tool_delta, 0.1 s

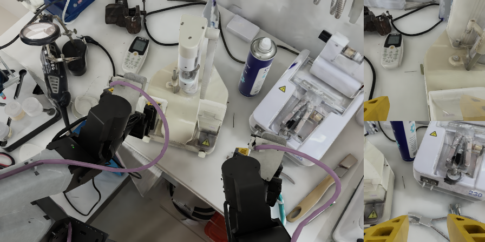R 147 673 199, 27 58 77, 94 -1 -33, 35. L -99 711 347, 29 50 82, 94 1 -34, 66. Camera 831, 0 92 38, 100 0 0

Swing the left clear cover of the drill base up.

R505489501500504500501 L518501515498503500501
